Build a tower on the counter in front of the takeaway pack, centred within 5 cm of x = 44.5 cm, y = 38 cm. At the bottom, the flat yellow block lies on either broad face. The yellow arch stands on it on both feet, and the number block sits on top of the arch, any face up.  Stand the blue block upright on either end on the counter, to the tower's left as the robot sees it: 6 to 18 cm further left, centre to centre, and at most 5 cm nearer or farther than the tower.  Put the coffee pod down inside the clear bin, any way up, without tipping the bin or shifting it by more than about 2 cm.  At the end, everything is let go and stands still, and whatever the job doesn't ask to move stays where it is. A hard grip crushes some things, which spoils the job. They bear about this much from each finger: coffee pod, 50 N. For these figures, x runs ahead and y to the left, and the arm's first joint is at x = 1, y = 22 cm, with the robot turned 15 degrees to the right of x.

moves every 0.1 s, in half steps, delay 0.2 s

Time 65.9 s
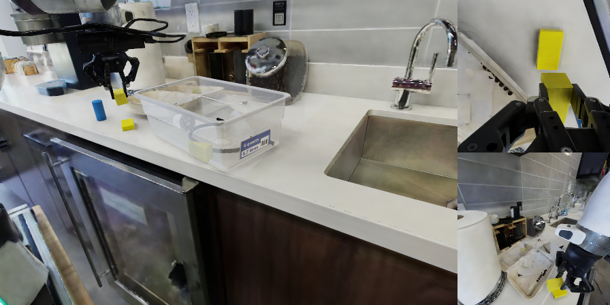C527 R421546436490597521409500459030e442434316

R503508494
R506518487500502500490
R508528477500504500490
R511538469500506500490
R511544465502508502490
R508538471504508503490
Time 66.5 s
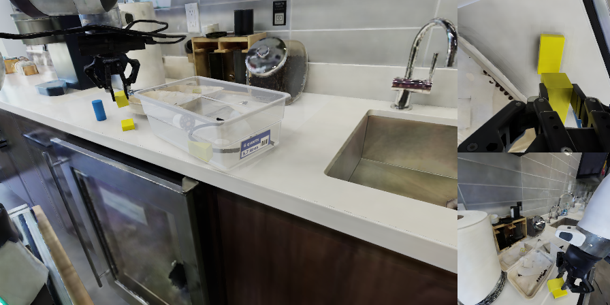C527 R422549433492598519409500459030e442434316

R506536477506508503490
R503530482506508503490
R500528486505508505490
R499522492505506505490
R499520496506506503490
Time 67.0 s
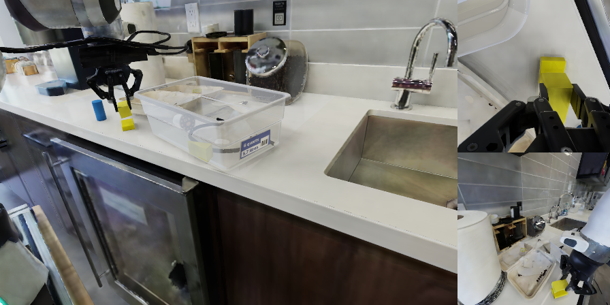C527 R424554429493598519408501460030e441433315

R498520498506506503490
R496520497504504503490
R494522497504504503490
R494518501504504503490
R491516503505504505490
